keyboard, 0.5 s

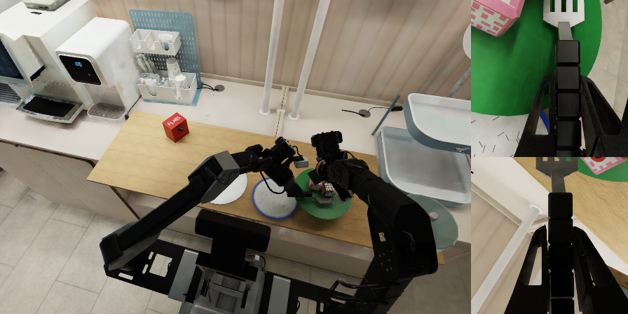R 287 670 432, 23 79 57, -83 47 -31, 16. L 230 769 390, 72 60 -36, 2 -53 -85, 16. Camera 904, 0 82 58, 100 0 0

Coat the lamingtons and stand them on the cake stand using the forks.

R> r8 s15 x16 L> a1 r1 s3 i10 x16
